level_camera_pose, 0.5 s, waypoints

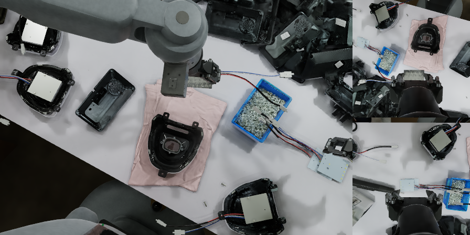R 387 841 78, -1 100 0, -87 -1 50, 87. L 49 789 257, 19 98 3, -97 19 14, 69. Camera 950, 0 98 21, 100 0 0
R597710270499600500413499550087 L512697314519598503403519514069

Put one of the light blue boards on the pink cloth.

R600724266500600500411500546088 L504702318512599504411512456029
